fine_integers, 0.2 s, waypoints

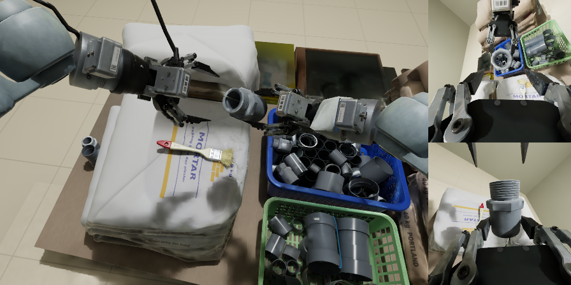R 492 -30 596, 40 81 -43, 82 -9 57, 61. L 451 47 658, 35 -73 -59, -82 7 -57, 86. Camera 110 -5 1036, 53 8 -84, 14 -99 0
49207,-3035,59608,-15450,-19478,-15256,6136,45120,4681,65781,15432,-21716,13415,8578

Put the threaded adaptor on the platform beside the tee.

48971,-2498,60535,-15128,-19601,-15416,1984,44951,3905,66477,15159,-21979,13493,8630
